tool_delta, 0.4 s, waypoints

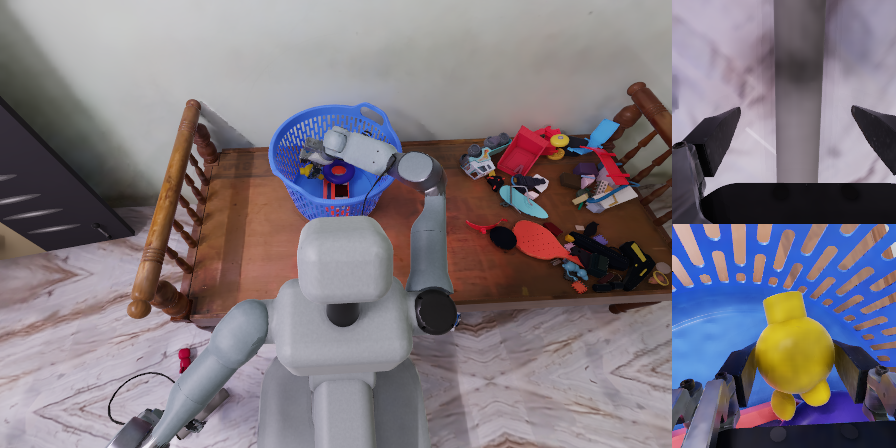R -109 1043 877, -38 87 30, 16 -26 95, 57. L -530 1449 6, 13 98 14, 70 0 -71, 90. Camera 1117, 0 86 51, 100 0 0

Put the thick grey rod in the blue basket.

R493497519500500500459 L497502518499500500501
